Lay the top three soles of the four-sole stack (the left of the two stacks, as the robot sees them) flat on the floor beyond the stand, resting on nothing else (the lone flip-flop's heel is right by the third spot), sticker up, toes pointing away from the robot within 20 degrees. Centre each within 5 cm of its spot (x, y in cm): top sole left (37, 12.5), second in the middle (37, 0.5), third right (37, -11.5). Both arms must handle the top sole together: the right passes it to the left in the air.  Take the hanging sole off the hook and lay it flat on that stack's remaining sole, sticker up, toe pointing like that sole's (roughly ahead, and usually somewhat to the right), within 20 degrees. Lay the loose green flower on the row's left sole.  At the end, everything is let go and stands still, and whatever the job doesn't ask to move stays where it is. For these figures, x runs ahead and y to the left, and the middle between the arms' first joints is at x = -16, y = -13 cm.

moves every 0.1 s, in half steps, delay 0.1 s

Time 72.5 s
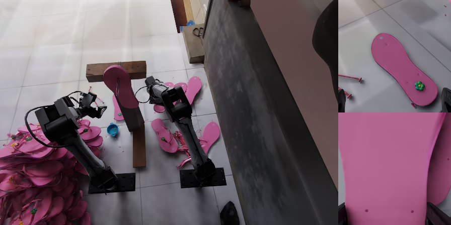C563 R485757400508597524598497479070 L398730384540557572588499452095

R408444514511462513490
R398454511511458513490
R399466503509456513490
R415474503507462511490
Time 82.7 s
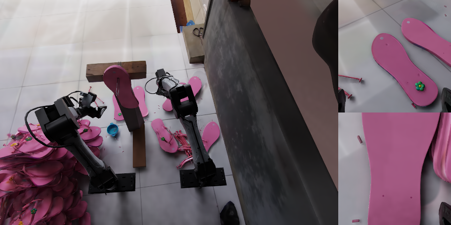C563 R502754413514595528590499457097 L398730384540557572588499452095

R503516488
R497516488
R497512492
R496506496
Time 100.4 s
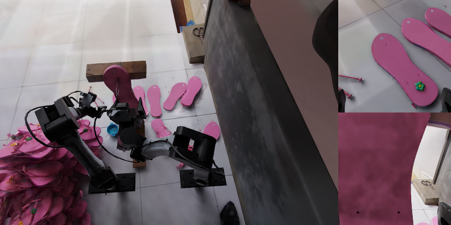C563 R459658350499489599599488500094 L398730384540557572588499452095

R482520518501496494500
R481520512501496494500
R479522506499494494500
R482520502499494494500
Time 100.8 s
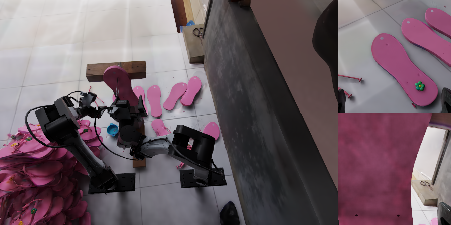C563 R459658352500489599599488499094 L398730384540557572588499452095

R482520502499494494500
R482518502499494494500
R482520502499494494500
R484518502499496494500
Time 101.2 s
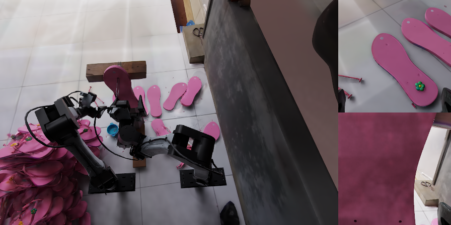C563 R458658352499489599599487500094 L398730384540557572588499452095

R488516501
R494508499
hold
hold
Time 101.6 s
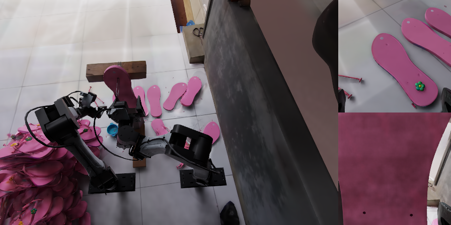C563 R457661352497490599599484501094 L398730384540557572588499452095

hold
R500498500500500502460
R500498500500500502460
R500498500500500502465
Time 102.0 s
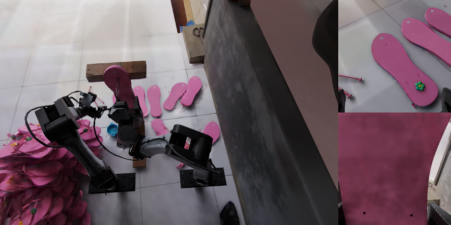C563 R457661352497490599599485501073 L398730384540557572588499452095

R502498500500500500471
R502498500502500500471
R502498500502500500471
R503494492
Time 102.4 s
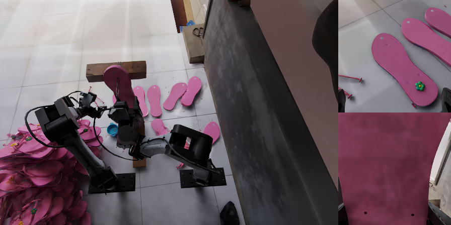C563 R457661352497490599599485501070 L398730384540557572588499452095

R504490484500500500490
R505490470498498500490
R510488459496498502490
R514488447494498501490
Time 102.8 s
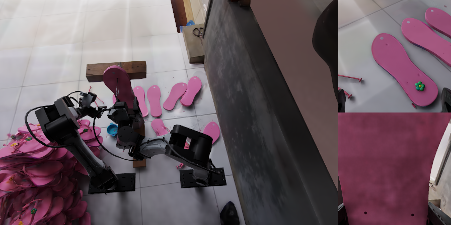C563 R456660351497490599599485502070 L398730384540557572588499452095

R514490441494496499490
R519496440492496497490
R520500442492496497490
R519500440492494497490
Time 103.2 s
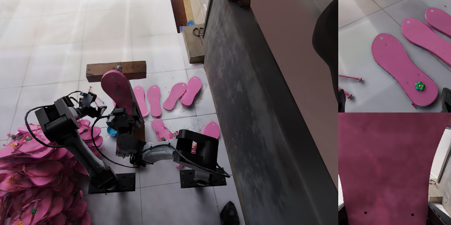C563 R456658342493492599599486506070 L398730384540557572588499452095

R516498441492492497490
R517496439494490497490
R517496439494490497490
R517496439496488500490
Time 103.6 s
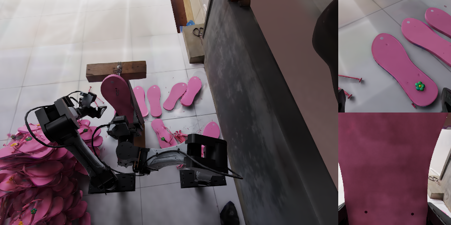C563 R457658333489496599598485511070 L398730384540557572588499452095

R514498441496488500490
R515498457496492500490
R514500463498494498490
R514502465498494496490
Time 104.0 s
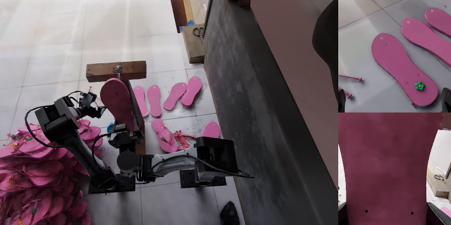C563 R458657325483497598598487517070 L398730384540557572588499452095

R514502463498492496490
R513502471498494496490
R515504477498496496490
R516506484
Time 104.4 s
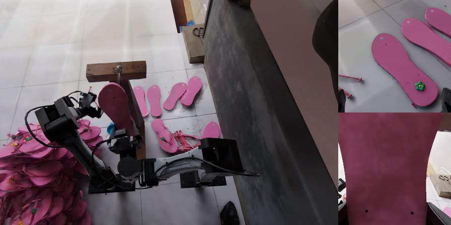C563 R458656320478498598597487522070 L398730384540557572588499452095

R518506482498498498490
R518504482
R520502482498500498490
R520504486
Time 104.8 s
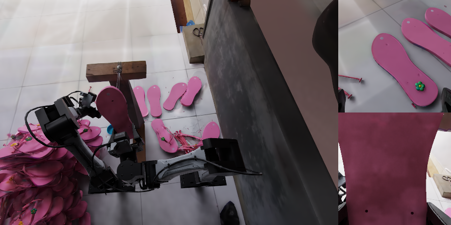C563 R457656317475499597596486525070 L398730384540557572588499452095

R519504492
R518502498
R518500500
R518500500
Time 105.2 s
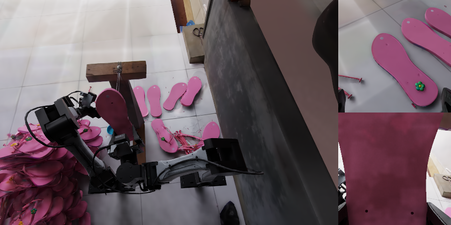C563 R458657316474499597596485525070 L398730384540557572588499452095

R516500500
R512502499
R506504501
hold
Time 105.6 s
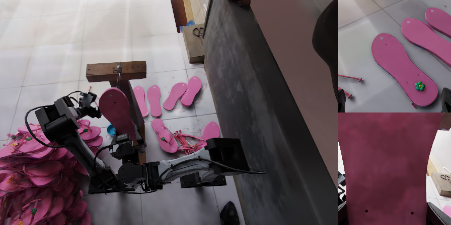C563 R460656316476499597596486524070 L398730384540557572588499452095

hold
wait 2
R512502503504496502490
R525502507505496507490
R543502513507494513490
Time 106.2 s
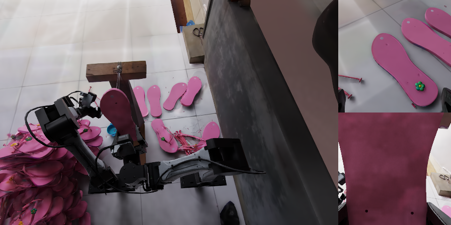C563 R462659316476499597596483523070 L398730384540557572588499452095

R551488516508492521490
R559490527505490525490
R565494535505492527490
R566502543503492526490
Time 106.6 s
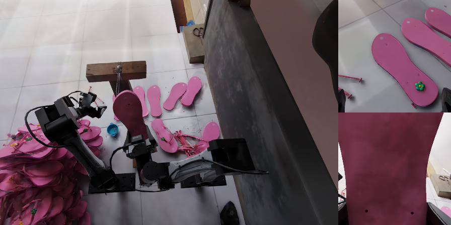C563 R471661319474496597596488525070 L398730384540557572588499452095

R537500528502492520490
R527512531498492518490
R522526537497492514490
R533544550493494509490
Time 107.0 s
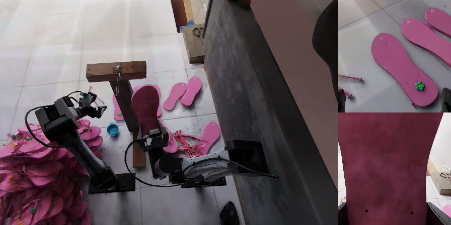C563 R482662325476493597597499524070 L398730384540557572588499452095

R516536534493494505490
R508540535489492505490
R505550543486494502490
R520560556481498504490
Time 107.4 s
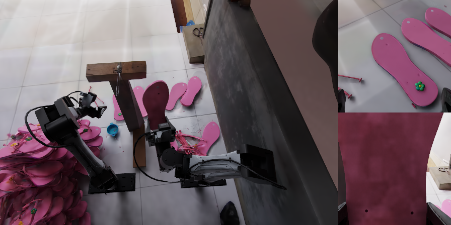C563 R488667332478495597597505522070 L398730384540557572588499452095

R510548541484496502490
R504552541479494504490
R503556547477494504490
R512564560473500505490
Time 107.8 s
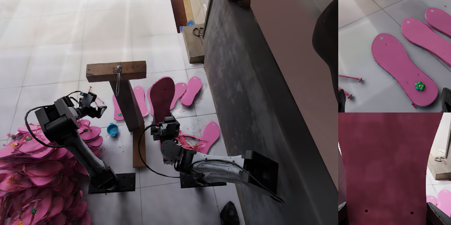C563 R494676341482504598598509517070 L398730384540557572588499452095

R501550544479498504490
R493550546477496506490
R492546551475498507490
R501548566473504509490
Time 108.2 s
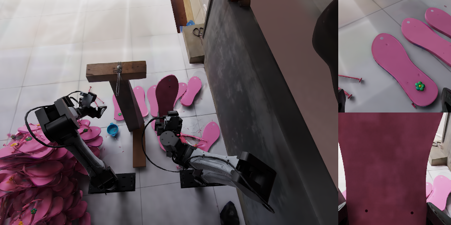C563 R497685348485516598599510513070 L398730384540557572588499452095

R492530551481502510490
R488528551481500512490
R490532557479502510490
R494540572475508509490
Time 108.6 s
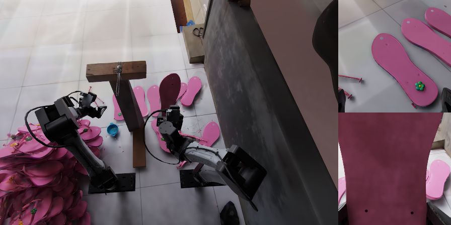C563 R499695357490531595599513506070 L398730384540557572588499452095

R490528553481504508490
R488532553479504508490
R492536557477506508490
R494546572473510505490
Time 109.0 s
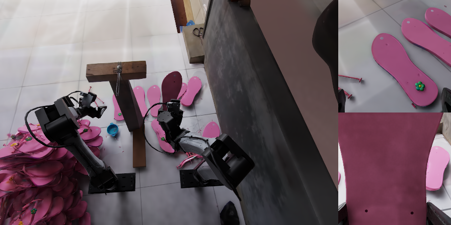C563 R500702365495543590599514499070 L398730384540557572588499452095

R494554572469510505490
R494558572467510505490
R497556568469510505490
R497560566468510503490
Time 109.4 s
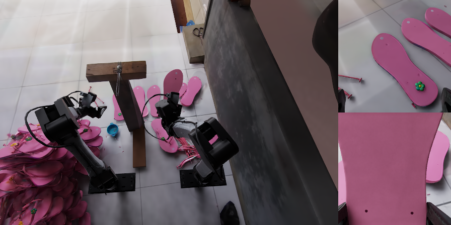C563 R500709375500555584599514491070 L398730384540557572588499452095

R499566564466510502490
R499566564466510500490
R501568563464512500490
R504570561464512500490
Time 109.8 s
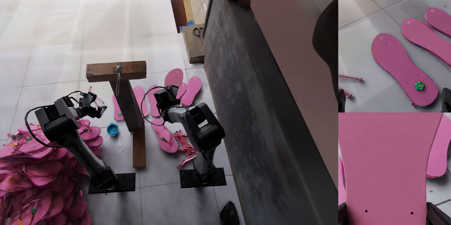C563 R499718386505568573598512483070 L398730384540557572588499452095

R504570557464512500490
R508576555462512498490
R508580553462512498490
R509578549462512498490
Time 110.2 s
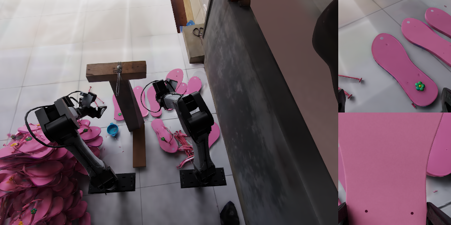C563 R499728398510580560596508474070 L398730384540557572588499452095

R511582545462510498490
R512586541462510500490
R511576529468506499490
R512574519472506499490
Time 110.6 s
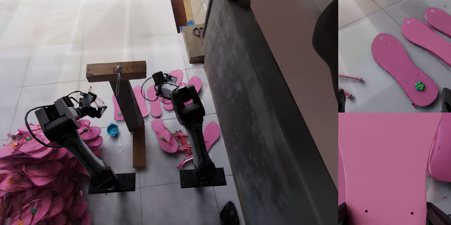C563 R498737407512587549595505469070 L398730384540557572588499452095

R513566511474504499490
R508560517478504502490
R510554515482502500490
R511550509484502500490
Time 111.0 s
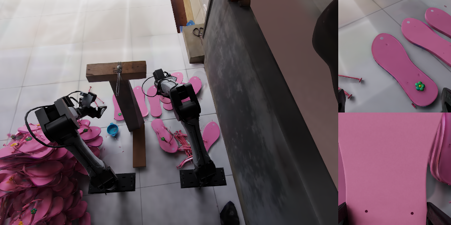C563 R498745411512591539594502466070 L398730384540557572588499452095

R512546505486502500490
R510542505488502501490
R510540505490502501490
R511540507490502501490
